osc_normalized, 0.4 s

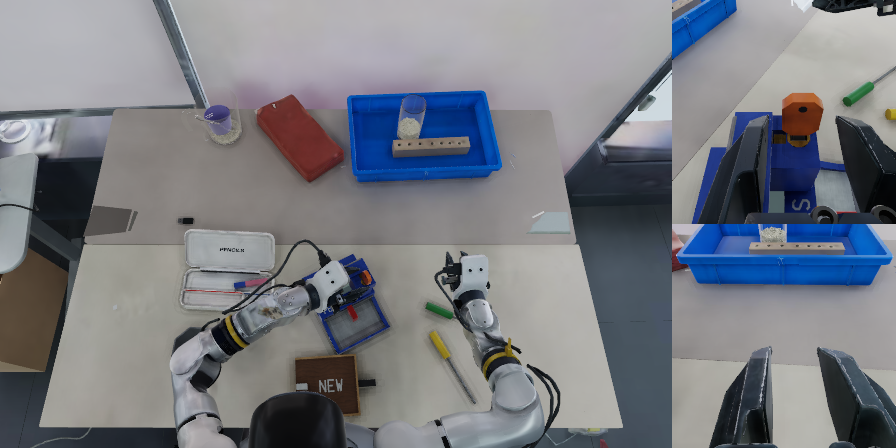R 365 -313 127, 94 3 -34, 3 -100 0, 24. L 323 -113 144, 37 -85 -37, -92 -39 0, 37. Camera 36 -45 1039, 42 -3 -91, -7 -100 0

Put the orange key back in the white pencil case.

[0.000, 0.000, 0.000, 0.000, 0.000, 0.000, 0.41, 0.019, -0.051, -0.021, 0.000, 0.000, 0.000, 0.09]
